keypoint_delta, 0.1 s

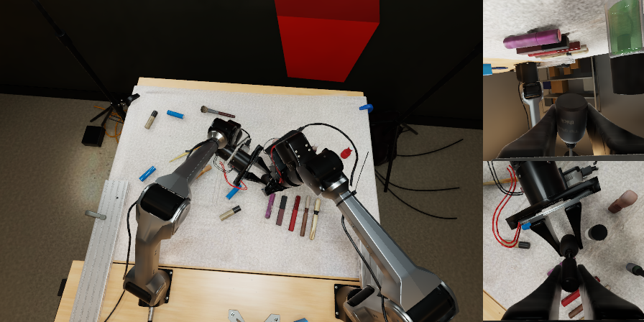R 104 716 218, -21 95 23, 79 3 61, 16. L 86 797 240, 82 29 -50, 54 -7 84, 28. Camera 904, 1 94 35, 100 -1 0

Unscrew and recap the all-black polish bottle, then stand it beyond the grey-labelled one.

R495516503516502509490501489 L500500500485502476515498524
